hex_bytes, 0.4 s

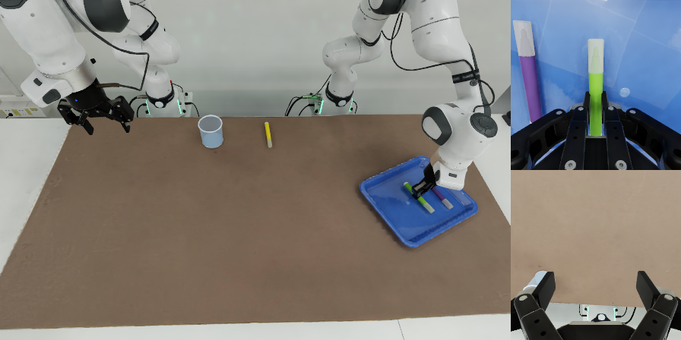R -356 544 503, 2 100 7, -100 2 -7, 88. L 574 849 509, 0 100 0, -89 0 -46, 15. Camera 875, 1 81 58, 100 -2 0

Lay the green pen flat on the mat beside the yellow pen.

800800800800800800000801802723800800800FE7
